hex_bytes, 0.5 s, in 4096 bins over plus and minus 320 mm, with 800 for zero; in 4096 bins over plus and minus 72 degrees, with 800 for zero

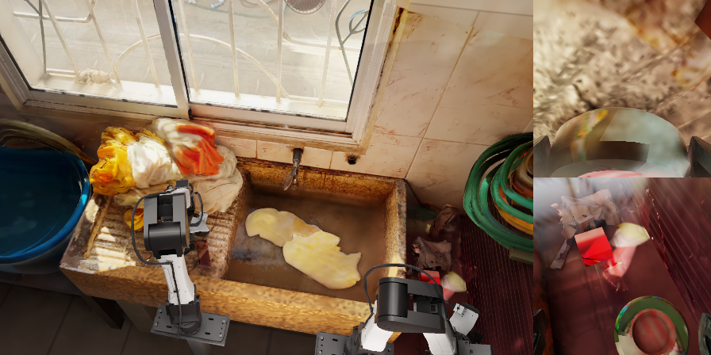R 514 1213 383, 41 59 70, 86 0 -50, 97. L -294 1246 632, -31 94 -13, 51 5 -86, 84. Camera 1414, 0 81 58, 100 0 0

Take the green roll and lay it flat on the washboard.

6DB8AE8507BA80684D0028057F98048088047FA540
